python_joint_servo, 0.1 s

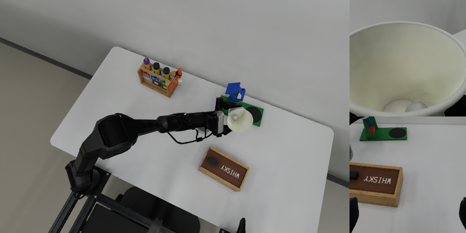R joints 0 0 -26 2 63 -2, 104 -296 230, 84 4 -54, 5 -100 -1, 100. L joints -39 126 -80 30 -43 20, 429 -127 196, 53 -85 -5, -67 -38 -64, 73. Camera 109 -19 869, 31 14 -94, 42 -91 0
right.servo_j([0.008, -0.005, -0.449, 0.039, 1.108, -0.038])
right.gripper.move(0.100)
left.servo_j([-0.680, 2.202, -1.391, 0.515, -0.751, 0.349])
left.gripper.move(0.073)

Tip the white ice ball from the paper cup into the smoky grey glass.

left.servo_j([-0.576, 2.127, -1.294, 0.710, -0.838, 0.349])
left.gripper.move(0.071)
